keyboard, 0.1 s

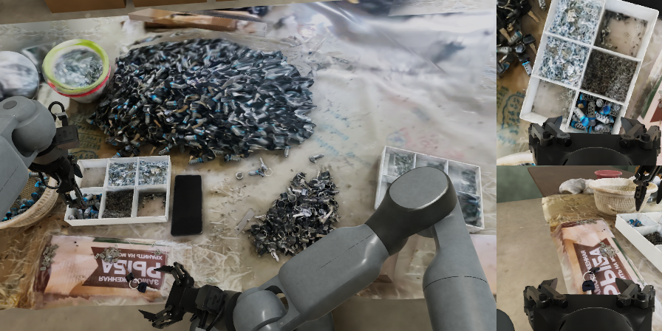R -225 860 129, -82 53 22, 26 -1 97, 89. L -408 834 358, 0 100 0, 34 0 -94, 89. Camera 931, 0 89 46, 100 0 0

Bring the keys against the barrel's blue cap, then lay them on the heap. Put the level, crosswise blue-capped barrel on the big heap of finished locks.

R> x3 L> x4
